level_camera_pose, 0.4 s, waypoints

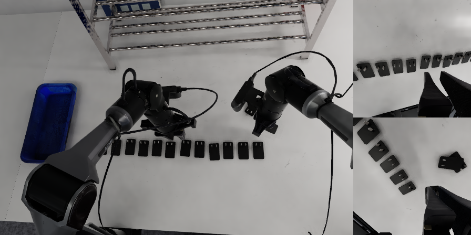R 135 757 299, -7 100 1, 55 3 84, 15. L -101 734 264, 19 98 -9, 97 -20 -10, 26. Camera 823, -13 91 39, 99 14 0
R534689325493600501555503584015 L475684316519598491597480490026

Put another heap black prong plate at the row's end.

R539689315499600506598500518009 L475684316519598491597480490027
